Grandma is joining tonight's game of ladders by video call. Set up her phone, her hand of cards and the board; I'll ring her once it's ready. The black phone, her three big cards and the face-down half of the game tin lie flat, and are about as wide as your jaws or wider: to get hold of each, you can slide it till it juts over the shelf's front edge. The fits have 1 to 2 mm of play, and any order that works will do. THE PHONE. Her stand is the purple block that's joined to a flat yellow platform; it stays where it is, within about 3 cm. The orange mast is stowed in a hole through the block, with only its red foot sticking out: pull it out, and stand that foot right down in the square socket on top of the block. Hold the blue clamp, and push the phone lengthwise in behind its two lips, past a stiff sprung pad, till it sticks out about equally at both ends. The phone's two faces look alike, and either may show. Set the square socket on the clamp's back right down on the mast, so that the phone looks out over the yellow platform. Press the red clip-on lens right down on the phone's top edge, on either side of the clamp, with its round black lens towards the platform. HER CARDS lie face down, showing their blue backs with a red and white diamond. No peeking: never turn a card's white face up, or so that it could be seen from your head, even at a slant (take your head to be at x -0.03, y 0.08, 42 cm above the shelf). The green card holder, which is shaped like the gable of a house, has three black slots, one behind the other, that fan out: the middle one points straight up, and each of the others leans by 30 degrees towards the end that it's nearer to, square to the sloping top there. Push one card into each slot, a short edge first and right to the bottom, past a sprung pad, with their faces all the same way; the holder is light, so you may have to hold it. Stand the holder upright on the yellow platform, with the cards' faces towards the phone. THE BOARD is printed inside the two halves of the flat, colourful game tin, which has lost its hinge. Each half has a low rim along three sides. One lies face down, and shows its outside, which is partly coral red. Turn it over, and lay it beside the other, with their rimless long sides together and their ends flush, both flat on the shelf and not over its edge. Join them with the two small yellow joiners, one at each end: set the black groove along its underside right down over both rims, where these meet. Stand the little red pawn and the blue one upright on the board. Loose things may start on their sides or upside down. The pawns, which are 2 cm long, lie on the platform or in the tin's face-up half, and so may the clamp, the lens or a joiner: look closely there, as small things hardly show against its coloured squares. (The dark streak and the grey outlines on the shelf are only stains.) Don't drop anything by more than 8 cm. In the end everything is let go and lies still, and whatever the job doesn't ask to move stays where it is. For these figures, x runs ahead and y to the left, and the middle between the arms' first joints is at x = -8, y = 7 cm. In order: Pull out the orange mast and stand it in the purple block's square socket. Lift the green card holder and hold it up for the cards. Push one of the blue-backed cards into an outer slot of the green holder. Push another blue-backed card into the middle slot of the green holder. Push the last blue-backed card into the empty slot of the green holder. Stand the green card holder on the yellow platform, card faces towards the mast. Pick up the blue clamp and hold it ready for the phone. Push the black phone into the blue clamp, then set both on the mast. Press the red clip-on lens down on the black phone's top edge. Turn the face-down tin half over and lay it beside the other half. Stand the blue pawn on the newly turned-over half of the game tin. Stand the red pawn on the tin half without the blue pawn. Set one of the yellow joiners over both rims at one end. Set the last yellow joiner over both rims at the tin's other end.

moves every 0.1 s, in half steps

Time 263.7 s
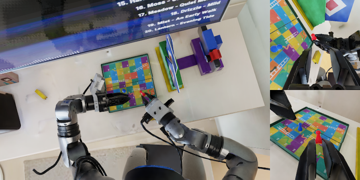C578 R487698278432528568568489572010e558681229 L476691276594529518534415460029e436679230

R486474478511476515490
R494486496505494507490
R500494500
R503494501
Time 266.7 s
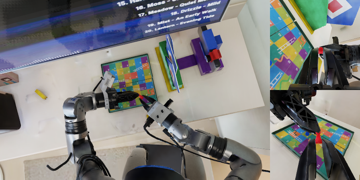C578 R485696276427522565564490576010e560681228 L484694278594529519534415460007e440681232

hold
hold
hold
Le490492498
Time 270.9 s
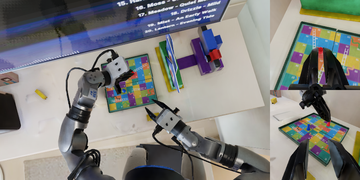C578 R492694271427522564564490576030e567678223 L478700298565568532545499411007e438669240

L502524499
L501524497
L499522498
L499518498
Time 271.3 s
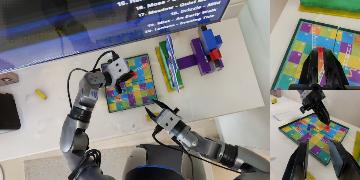C578 R492694271427522564564490576030e567678223 L478703299566568532545499411007e439670240

L501512497
L500508496
L500508496
L500506496
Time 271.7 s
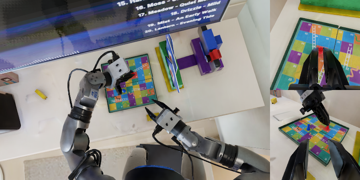C578 R492694271427522564564490576030e567678223 L478704298566568532545499411007e439670240

L501506497
L501504497
hold
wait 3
L502500499500500500521
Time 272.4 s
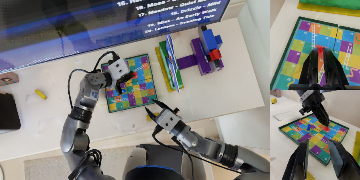C578 R492694271427522564564490576030e567678223 L478704298566568532545499411009e439671240

L500500500500500500521
L500500500500498500516
hold
L490488498
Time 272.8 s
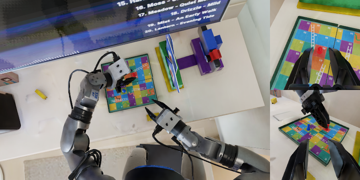C578 R492694271427522564564490576030e567678223 L478705298565569532545499411027e439671240

L482476493
L468454485
L461436480
R533486497 L486456447501506493515
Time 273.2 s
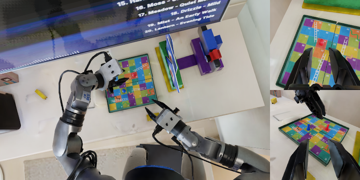C578 R492694271427522564564490576030e568677222 L472698295564569533546500411030e434668236

R569472495 L515482418503512488515
R590458492 L540498399506518484508
R586448494502498506500 L543490401510518483500
R551460498503498507500 L546490404512518482500
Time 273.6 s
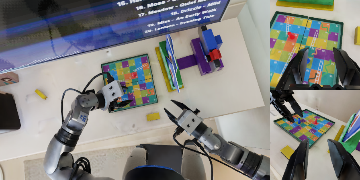C578 R508689269428525565564489576030e577666216 L477700277572565526538496407041e428670224

R518472501503498507500 L545492405514520481500
R496486502502498506500 L549502410516528476500
L553510415518536471500e506536437
L537506449517526478500e510532463
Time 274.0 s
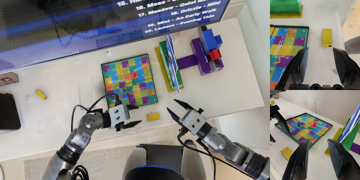C578 R509687269427522565564489576030e578664215 L485702261584552518522497403041e426673213

L517500478511514489500
L498498496
L497502497
L497502497
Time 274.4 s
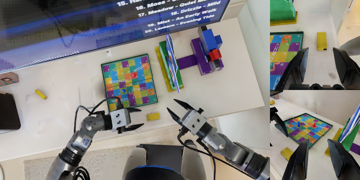C578 R509686269427522565564489576030e578664215 L486702260586548517519501402041e427675211

L498504496
L498502496
hold
hold
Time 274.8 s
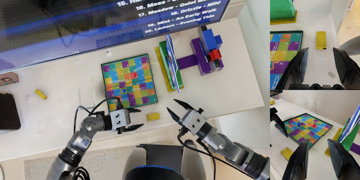C578 R509686269427522565564489576030e578664215 L486702260586549517519500402041e427675211

hold
hold
L516514502499500503500
L529524503
L532526499
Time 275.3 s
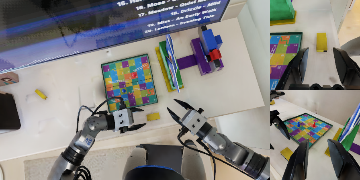C578 R509687270427522565564489576030e578664215 L488703260586549517519501402041e428676212

L530526498
L524520501
L525518502
L519516503
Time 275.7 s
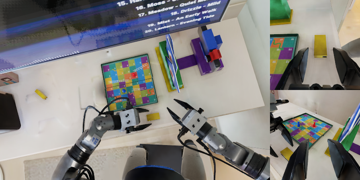C578 R509687270427522565564489576030e578664215 L493707260585549516518500402041e430679214

L519514503
L516512502
L516512502
L516512502
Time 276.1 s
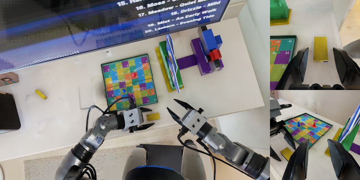C578 R509687270427522565564489576030e578664215 L495709261585550516519500402041e432681215

L512508502498500501460
L508504499498500501460
L504502498500500500473
L504502498500500500479
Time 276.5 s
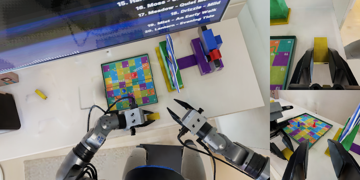C578 R509687270427522565564489576030e578664215 L496709261585550516519500402022e432682215

L504502498500500500479
L504502498500500500479
L504502498
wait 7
R506504500479492507500 L500476500
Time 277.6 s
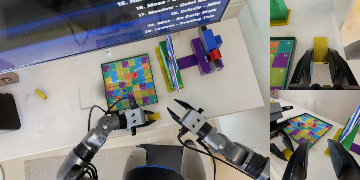C578 R509687269426522563563491577030e579663215 L497709261585550516519500402022e432682216

R515508500460484513500 L501450502502500499490
R522510501446480516500 L509442507518512497490
R522510501443480520500 L520444517536524493490
R524512501442480518500 L525460522550536494490
